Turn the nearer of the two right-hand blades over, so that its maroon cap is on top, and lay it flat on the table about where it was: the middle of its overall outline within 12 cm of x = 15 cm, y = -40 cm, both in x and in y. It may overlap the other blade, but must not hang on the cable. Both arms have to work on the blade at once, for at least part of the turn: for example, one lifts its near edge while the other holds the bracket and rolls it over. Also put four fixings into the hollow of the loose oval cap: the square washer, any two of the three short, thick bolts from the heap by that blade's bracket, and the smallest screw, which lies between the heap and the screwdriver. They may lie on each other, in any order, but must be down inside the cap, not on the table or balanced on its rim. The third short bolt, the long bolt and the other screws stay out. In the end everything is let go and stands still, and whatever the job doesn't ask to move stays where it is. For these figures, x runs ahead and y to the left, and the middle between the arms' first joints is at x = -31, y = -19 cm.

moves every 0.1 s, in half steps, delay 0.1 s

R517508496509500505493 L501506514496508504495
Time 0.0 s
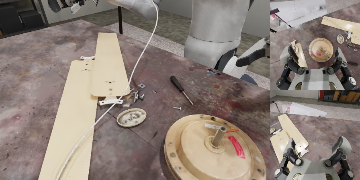C540 R425548421446527420417501556126e520567508 L542537288429559462455503589126e641543352

R532514491515498511493 L502512531493514507495
R554524484522496514485 L507524549489522509490
R563530484529496518489 L504526561485526513492
R545520486519496512493 L505522539492516509495
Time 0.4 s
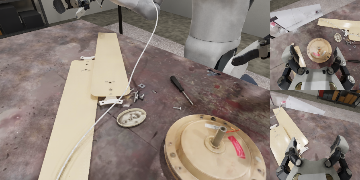C540 R432551419444532424418486555114e523568510 L542539295421552468466507594118e647546356

R546520485516496512488 L506522541493516507491
R555526487525496517489 L506520554486524512492
R549522485519494512493 L506522541490518508495
R547520486519496512488 L506524541493518507491
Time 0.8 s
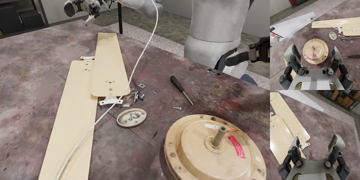C540 R441555417442537428419470550100e526568514 L542543305413544476479512597109e654549364

R556526486525498517488 L504520552488524513492
R549520485518496510492 L505522539493516507494
R549522485519496512488 L506522541493516507491
R555526487526496518489 L506520554485524513492
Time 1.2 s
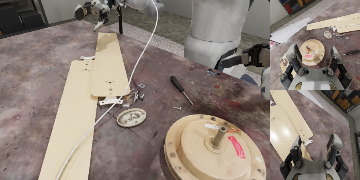C540 R450559415439541433422456544087e528568516 L543547313408536485492518598099e659551369

R550522483518494510493 L506522541492518509495e533490514
R549520485518496510488 L505522539493518507491e537480504
R555524487525498517489 L506526554486524509492
R549520485518494510492 L505528542495518506495
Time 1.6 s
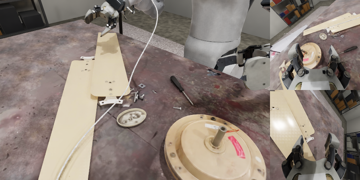C540 R459563413435545439427441534072e528568517 L544550323404528497505528596089e664549372

R550520483519494512487 L506524541495518509491e528478496
R556524486526496518489 L504524552486524512492e536468487
R549518482518494510493 L506530541492518503495
R549518482518496510488 L505526542495518506491
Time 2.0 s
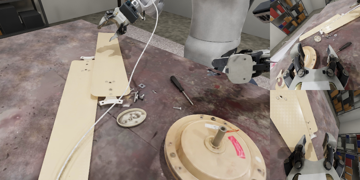C540 R469568410432547444433429522058e528568516 L545554332403521509516535592079e669546373

R554520484524498519489 L506524554488524513492e519472482
R550520480518494510493 L505524539493518507495e521466476
R549520482518494510488 L508530542492518503491
R553522483525496517489e538520464 L506526554486524512492
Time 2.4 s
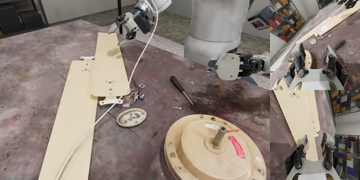C540 R478571408428548450440421511045e530570512 L546558341404515521526543587071e672542370

R549522482518496510492e547520469 L503520541493518507494
R539540487514498505490 L503520535493516505491e499486480
R535554491518498510491 L504518547488522511492e496488478
R535552491515496508495e538508494 L503522541490520508495
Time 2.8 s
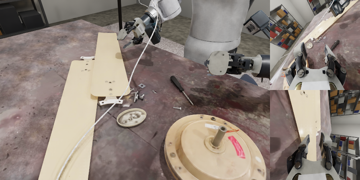C540 R485576405424547455448415499031e536572508 L547561350407511534535552578060e672541368

R518556495507498501500e541508502 L504524544491520510491
R503562500 L505522551486524512492
R496546504 L503520538492518506495
R497520503 L502514531493514507491
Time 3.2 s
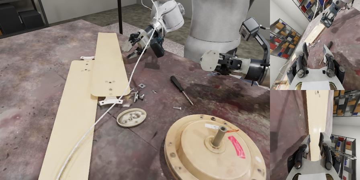C540 R488586404424547456449414495028e541573508 L548566360412507548542560568050e669541365

R499504501e523502499 L502514531492514509492
Re528504499 L502514531495514506495
R501504501 L501510525495512506500
L499506516496508504500
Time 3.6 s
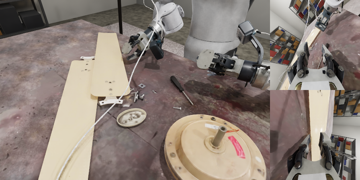C540 R488588404424547456450414494028e543574508 L549569366417506556545566560043e667542364

L499506513497506503495
L499506513497506503495
Re520502499 L501506514497506503500
Re523502499 L501506514497506503500
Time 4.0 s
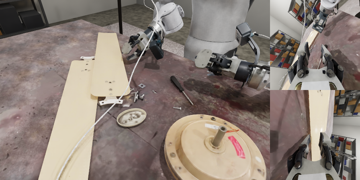C540 R488588404424547456450414495028e544574508 L549570369420505560547568556039e666542363

R501504501 L501506514497506503500
L501504511
L499500504
hold
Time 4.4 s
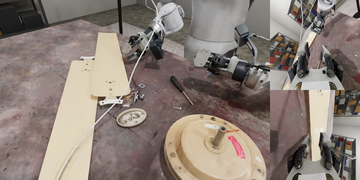C540 R488588404424548456450414495028e547574508 L549571371422505562547570554039e665543363

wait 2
R500506503
R499512501
R499516501
R499516501
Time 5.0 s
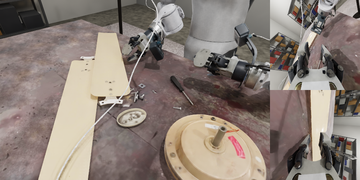C540 R488589404424548456449414495028e547574508 L549571371422505562547570554039e665543363

R499514501
R501512501
R501510501
R501508501
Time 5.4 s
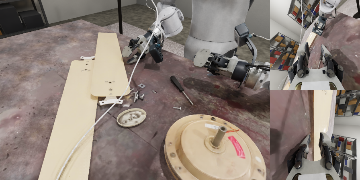C540 R488592404424548456449414495028e547574508 L549571371422505562547570554039e665543363

R499506501
R500506500
R500506500e508500500
R500506500
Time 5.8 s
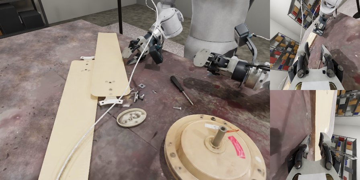C540 R488593404424547456450414495028e547574509 L549571371422505562547570554039e665543363

R501508501
R500510503
R500500500
R500500500500500500500
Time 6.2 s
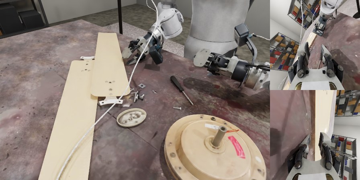C540 R488593404423547456450414495028e548574508 L549571371422505562547570554039e665543363

hold
hold
R489500498
R476500497
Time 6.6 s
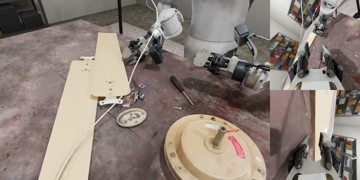C540 R488593404423547456450414495028e548574508 L549571371422505562547570554039e665543363

R469500499
R470500500
R480500498
R486500498
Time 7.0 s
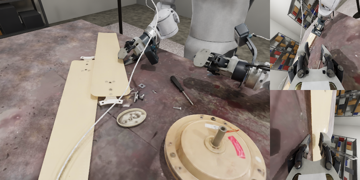C540 R483593403423547456450414495027e546574508 L549571371422505562547570554039e665543363

R493500499500500500472
R496500502500500500472
R497498500500500500484
R497500500500500500493
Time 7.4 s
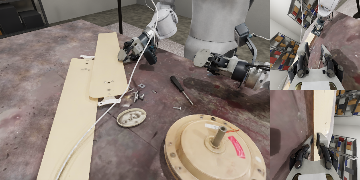C540 R482593403423547456450414496008e545574507 L549571371422505562547570554039e665543363

R500500500500500500493
R500500500500500500493
R499484499
R499466499
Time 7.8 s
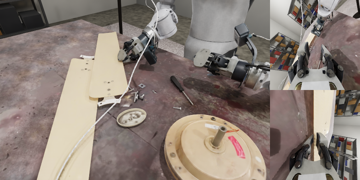C540 R482592403423547456450414495007e545574507 L549571371422505562547570554039e665543363

R498434496
R498410493496500499495
R497434492493500499500
R494468495494502503500
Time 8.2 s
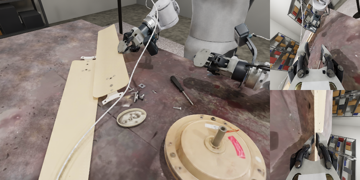C540 R482581402424548455449414495002e545574505 L549571371422505562547570554039e665543363

R496492499
R499492499
R499492499
R496492499
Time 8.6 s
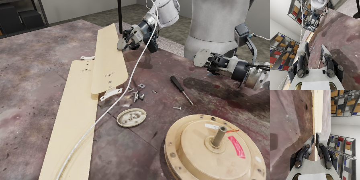C540 R482580402424547456450414496002e545574504 L549571371422505562547570554039e665543363

R496492499
R496492499
R497492500
R497492500
R497492500
R497494500
R497494500
R497494500
R497494500
R497494500
R499494499
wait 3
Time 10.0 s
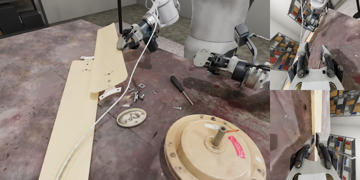C540 R482579402423546456450413497002e544574504 L549571371422505562547570554039e665543363

hold
R500498508500492497498 L496502504
R501496517501486496498 L489504509
R496494531503478494498 L484504515
R495494538502472491498 L482504516
R491490549504470493498 L478504518
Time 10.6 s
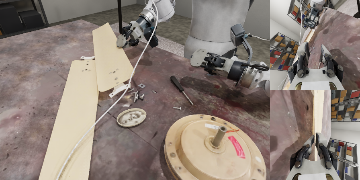C540 R482578405432549446447416490002e542572512 L546572373422505562547570554039e663544364

R490488553504468490498 L476506521
R493486556505468488498 L474506523
R495486560507472490498 L474506523
R496488558508472488498 L473506521
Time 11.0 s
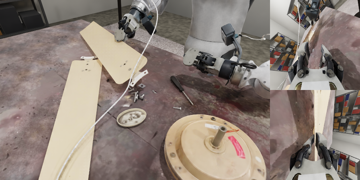C540 R482576414451556433444421475002e535564529 L542573377422505562547570554039e660547365

R496488558509470487498e441414584 L474508520
R494486554509472490498e433402580 L475508518
R492488547511476494498 L480506517
R496496534510484492498 L485504513
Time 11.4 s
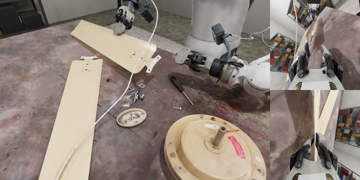C540 R483573424472563428445428458002e525549543 L537574381422505562547570554039e657550366

R493498529508488494498e466438529 L488504511
R497498524507486493498e462430530 L489506506
R498500523508488494498 L490504505
R498500520507490495498 L493504505
